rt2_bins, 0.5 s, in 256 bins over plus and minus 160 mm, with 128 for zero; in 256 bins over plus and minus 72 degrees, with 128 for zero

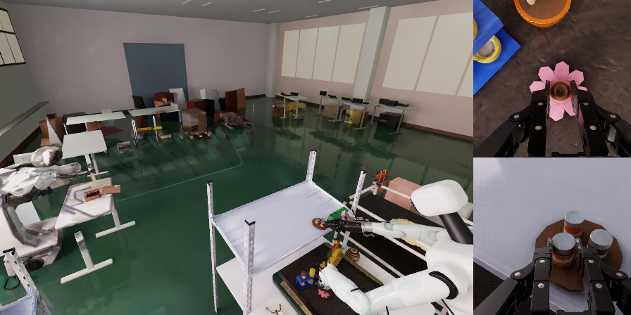R 676 -32 330, 81 49 -31, 54 -84 8, 23. L 444 171 55, 26 -41 -87, -83 -55 2, 21. Camera -117 1122 1421, 79 -45 -42, -49 -87 0

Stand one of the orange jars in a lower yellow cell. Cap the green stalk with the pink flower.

0 109 107 151 132 125 131 255 133 113 199 133 131 134 255
